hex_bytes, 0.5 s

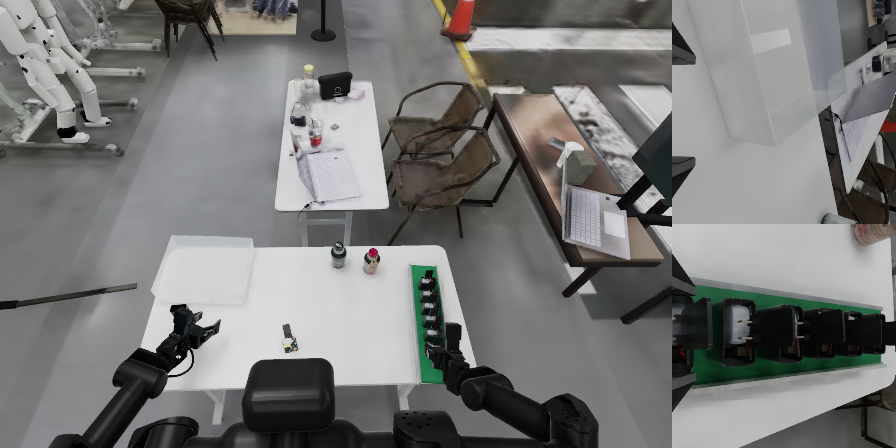R 378 1207 429, 4 77 64, 100 0 -5, 56. L -410 1211 522, 32 52 80, 93 0 -37, 69. Camera 1307, 2 78 62, 100 -3 0

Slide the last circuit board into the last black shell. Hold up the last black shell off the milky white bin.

7FC7E565880080080050E7F77D77F781C7FF7F556D
